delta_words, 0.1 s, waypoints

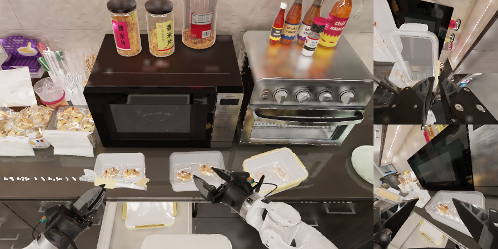R 67 707 420, -67 21 72, 73 39 56, 76. L -221 652 340, 59 -19 78, -15 -98 -12, 6. Camera 854, 1 75 66, 100 -1 0

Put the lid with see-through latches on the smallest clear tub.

R left 32 up 10 away 21 tipnear 2 ccw 3 tipright 2 L left 4 away 47 tipaway 2 ccw 9 tipleft 6 close 6
